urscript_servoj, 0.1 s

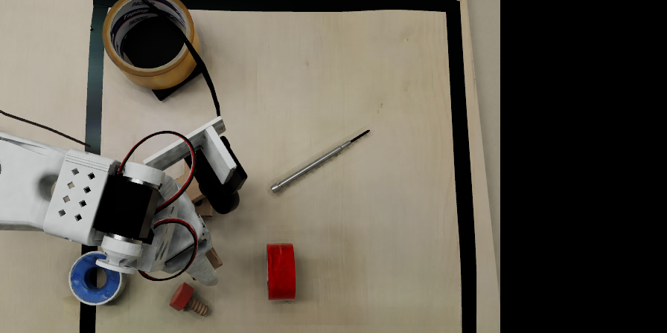R joints 15 16 -19 91 -41, 222 -64 84, 4 -1 -100, -52 85 -3, 61. Camera 286 -73 549, -1 14 -99, 100 1 -1
servoj([0.2614, 0.2839, -0.3276, 1.5905, -0.7093])
rq_move(120)

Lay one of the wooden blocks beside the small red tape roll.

servoj([0.2333, 0.4037, -0.4386, 1.5680, -0.8853])
rq_move(210)
